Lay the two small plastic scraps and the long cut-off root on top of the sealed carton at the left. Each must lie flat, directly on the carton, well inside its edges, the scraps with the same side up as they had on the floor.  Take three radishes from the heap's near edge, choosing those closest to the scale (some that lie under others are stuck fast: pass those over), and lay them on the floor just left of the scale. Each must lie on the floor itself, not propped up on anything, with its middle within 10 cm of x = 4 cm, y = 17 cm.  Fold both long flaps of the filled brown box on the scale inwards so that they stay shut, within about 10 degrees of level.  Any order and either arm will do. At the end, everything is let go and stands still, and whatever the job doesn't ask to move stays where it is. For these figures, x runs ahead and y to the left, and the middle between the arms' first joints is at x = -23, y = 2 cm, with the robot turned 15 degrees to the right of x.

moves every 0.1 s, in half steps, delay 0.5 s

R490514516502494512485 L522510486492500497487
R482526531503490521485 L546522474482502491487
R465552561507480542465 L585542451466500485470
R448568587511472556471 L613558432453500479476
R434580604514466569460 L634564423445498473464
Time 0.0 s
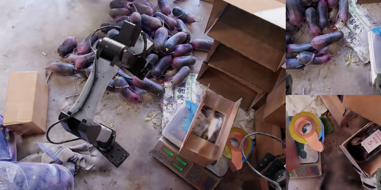C565 R608704278529588537577501436098 L497704374531589534576499435098

R426580610517464575468 L639562416440494470475
R422570606518466574460 L640562412437494469464
R419558603520466570473 L641562406433494471475
R416534587519476547493 L628554409440494475475
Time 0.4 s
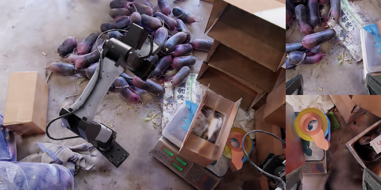C565 R606709283517591538580510440062 L505708370534590526574492433068

R415516576516486525500 L615544413445494481486
R412498560512496514500 L601526421460494490500
R411490547506502510500 L595516430472494495500
R419488535505506509500 L588510440482494497500
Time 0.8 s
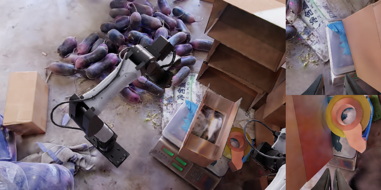C565 R597724298477588540578542454004 L528719359547588503569465437020

R428496530502508509500 L583504453489494499500
R440512522501508510500 L574506466493492498500
R449524520499506508500 L567516474497492497500
R462534511500506506500 L551532483499494498500
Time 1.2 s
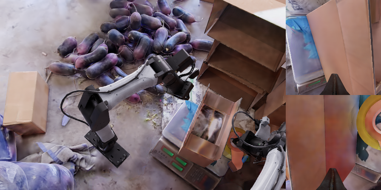C565 R585730310462582542577553465000 L547726348555582485565447446000

R471538506500504506500 L535544489
R480528501 L518546493
R484518500 L506548492497496505500
R487514500 L503534495497498505500
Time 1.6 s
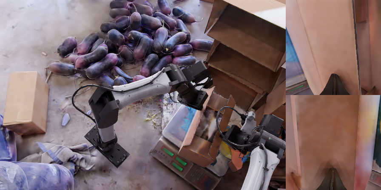C565 R575731315461581544576555466000 L559729340554582480565444448000

R487512500 L500524494
R487512500 L502516496
R487512500 L502514496
R489514499 L500514497
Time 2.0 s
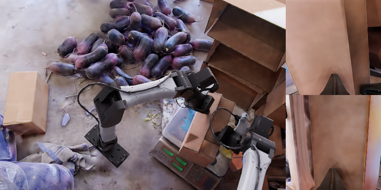C565 R572737317461580545575556465000 L566734338557580481564442449000

R489512499 L500514497
R490512498 L500512497
R490512498 L499510496
R490512498 L499510496
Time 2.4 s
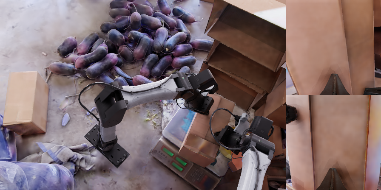C565 R572737317461580546574557464000 L566736337556580481565442450000

R492512497 L497510497
R492512497 L497510497
R492512497 L499508498
R492512497 L499508498
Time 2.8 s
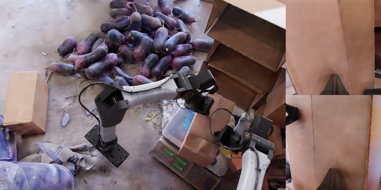C565 R571737318461580546574557465000 L566736337557580481565442450000

R492512497 L499508498
R508494488 L480492507
R526474481 L463476516
R557446456494504487518 L432462547505510503514
R589418450500508469518 L406450575511520504508
R606402433501516436540 L399458610524538500515
R609400415494520410540 L406466625535558494509
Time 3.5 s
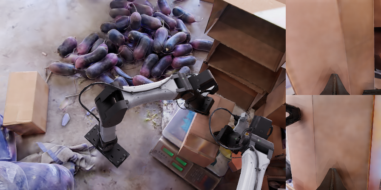C565 R571737318461579547574557465000 L567737337557580481565442451000

R599406410490524406540 L426478623541576486519
R598418414487526411539 L431502617542584485513
R577444437488522434533 L433530607542588488519
R560458454491518452516 L433544607543588492513
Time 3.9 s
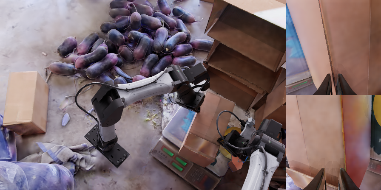C565 R575734310461584539573553457017 L557736340549584476569447451009

R538466473495512470500 L432556605546588495519
R522470486499506480500 L426564605544586499513
R513472494502504487500 L421570604544584502519
R507472496505502490500 L415576604542584506513
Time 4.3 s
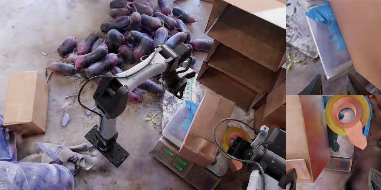C565 R589721296506593536583515447088 L537742361533591474555459427034

R506472498506502492500 L418574599539580509518
R504472499508502494500 L420568594536576509512
R503474500506502495500 L437546574529562507510
R503482500505502496500 L450528558522548505500
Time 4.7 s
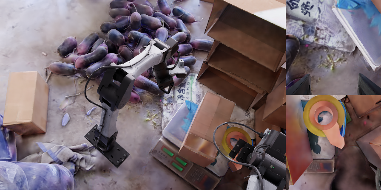C565 R594720292520593531582501443097 L525755376522595478522473406059

R503492500 L473504539516532500500
L486490527512518498500
L494482521509510495500
L497482521508504494500
